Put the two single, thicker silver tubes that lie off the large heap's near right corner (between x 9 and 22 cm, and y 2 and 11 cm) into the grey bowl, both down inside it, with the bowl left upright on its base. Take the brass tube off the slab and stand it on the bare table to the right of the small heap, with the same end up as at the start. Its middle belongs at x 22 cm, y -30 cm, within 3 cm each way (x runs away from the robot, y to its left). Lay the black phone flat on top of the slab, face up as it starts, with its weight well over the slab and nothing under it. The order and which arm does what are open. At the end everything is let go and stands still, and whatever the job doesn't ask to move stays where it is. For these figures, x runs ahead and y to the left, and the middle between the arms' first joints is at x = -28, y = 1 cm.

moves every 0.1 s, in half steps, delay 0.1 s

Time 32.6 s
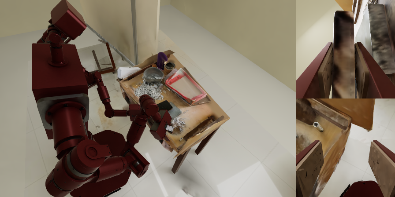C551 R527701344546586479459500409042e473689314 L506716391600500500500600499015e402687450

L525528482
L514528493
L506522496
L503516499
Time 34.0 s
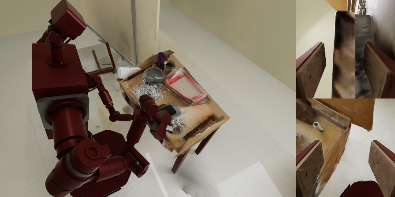C551 R527701344546586479459500409042e473689314 L510723388600500499500600499034e405685440

hold
hold
L487500501
L472498499
L461498501
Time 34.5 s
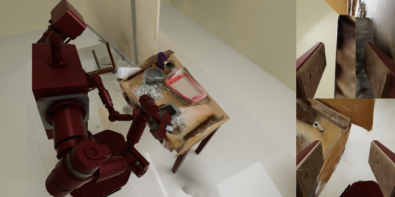C551 R527701344546586479459500409042e473689314 L507722388600500499500600499033e403687442

L454498502
L449498503500500500511
L445498501500500500511
L458500502500500500507
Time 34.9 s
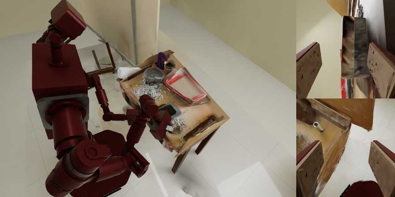C551 R527701344546586479459500409042e473689314 L496722388600499499501600499044e399689447

L471500501500500500505
L485500500
hold
hold
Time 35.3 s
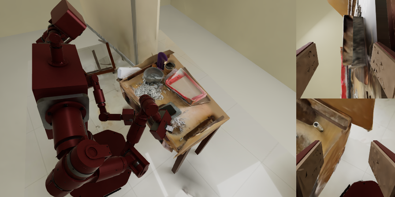C551 R527701344546586479459500409042e473689314 L493722388600499499501600499049e396691448

hold
hold
hold
hold
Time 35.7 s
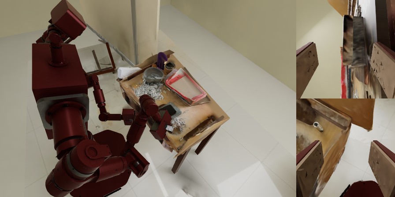C551 R527701344546586479459500409042e473689314 L493722388600499499501600499049e396691448

hold
hold
hold
hold
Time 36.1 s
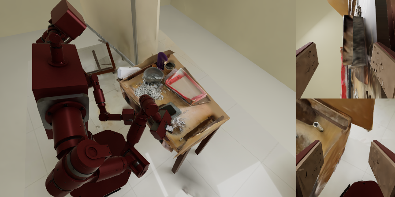C551 R527701344546586479459500409042e473689314 L493722388600499499501600499049e396691449

hold
hold
hold
hold
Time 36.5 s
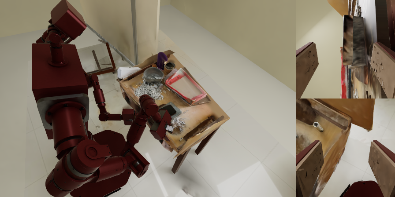C551 R527701344546586479459500409042e473689314 L493722388600499499501600499049e396691449

done
